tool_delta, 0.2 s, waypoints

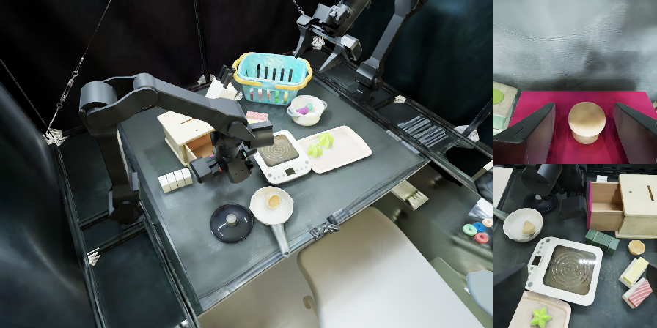R 167 389 664, -59 66 -46, -61 1 79, 86. L -74 627 498, -20 94 28, -82 0 -58, 42. Camera 683, 0 78 63, 100 0 0

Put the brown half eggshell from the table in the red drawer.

R500500500 L499500499500499500499
